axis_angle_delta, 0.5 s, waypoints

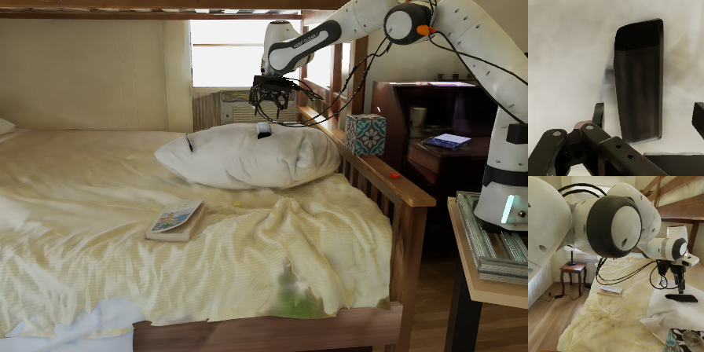R 751 -350 307, 19 -25 -95, 96 23 13, 78. Camera 313 1199 590, 26 -91 -31, -96 -28 1

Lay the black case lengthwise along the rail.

position: 1.4 -2.4 -6.7; rotation: 0.03 0.14 0.99 7.1; gripper: 7.8
